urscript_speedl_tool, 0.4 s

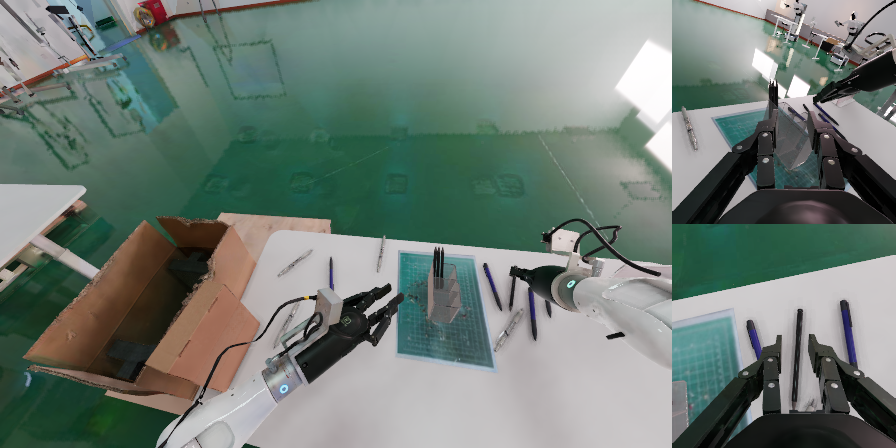R 402 633 334, 21 78 58, 92 5 -39, 28. L 58 524 245, 80 11 59, 59 -30 -75, 31. Camera 707, -9 75 65, 99 12 0

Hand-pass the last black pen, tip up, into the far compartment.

speedl(in_tool([0.001, 0.015, 0.015, -0.10, 0.00, 0.07]), a=5) # right
rq_move(181) # right
speedl(in_tool([0.000, 0.000, 0.000, 0.00, 0.00, 0.00]), a=5) # left
rq_move(168) # left
